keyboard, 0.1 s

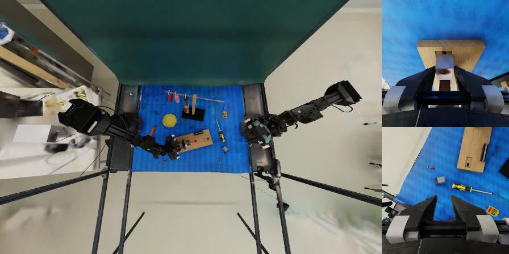R 289 564 54, -44 85 -29, -45 7 89, 25. L -79 755 17, 42 90 11, -25 0 97, 30. Camera 802, 0 98 20, 100 0 0

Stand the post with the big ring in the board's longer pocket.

L> f2 x13
